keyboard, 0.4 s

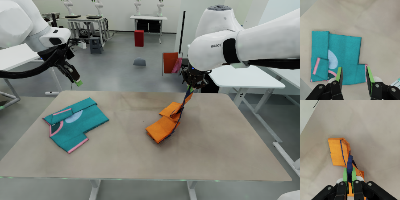R 207 364 568, 4 97 23, 70 14 -70, 12. L -304 314 519, 22 95 23, 78 -3 -63, 45. Camera 578, 2 61 79, 100 -3 0

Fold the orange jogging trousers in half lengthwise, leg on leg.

R> a10 r45 s2 i3 e4 l1 x12 L> d18 r22 w5 i1 e8 l2
